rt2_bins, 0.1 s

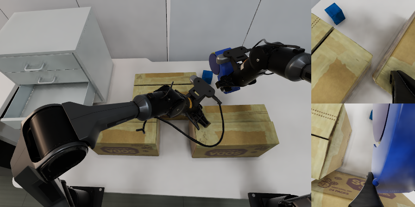R 386 -213 191, 32 7 -94, 31 -95 3, 58. L 299 -89 168, 35 -46 -81, -80 -61 0, 0. Camera -11 9 705, 53 8 -84, 3 -100 -8

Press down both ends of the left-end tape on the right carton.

0 128 128 128 128 128 128 210 129 140 135 127 129 134 255
